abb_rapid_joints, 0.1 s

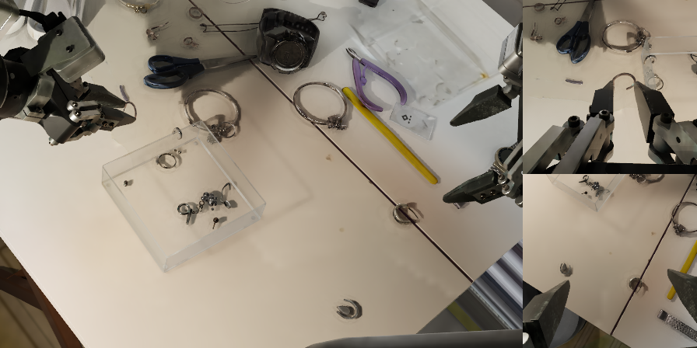R joints -89 -31 51 127 83 -33 -23, 359 -135 158, 16 44 -88, 94 -34 0, 88. L joints 133 28 -70 -103 -71 -2 22, 482 155 58, 34 -69 -64, -90 -43 -1, 20. Camera -2 199 699, 52 -23 -82, -12 -97 20
T_ROB_R: MoveAbsJ [-88.8,-30.8,50.8,126.7,82.9,-32.8,-23.4], vmax, fine, tool0;
T_ROB_R: g_MoveTo 88.2;
T_ROB_L: MoveAbsJ [133.1,27.7,-70.5,-102.9,-71.2,-1.6,22.1], vmax, fine, tool0;
T_ROB_L: g_MoveTo 20.0;

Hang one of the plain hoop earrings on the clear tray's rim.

T_ROB_L: MoveAbsJ [134.5,25.2,-70.2,-106.0,-70.1,-4.4,19.1], vmax, fine, tool0;
T_ROB_L: g_MoveTo 15.0;
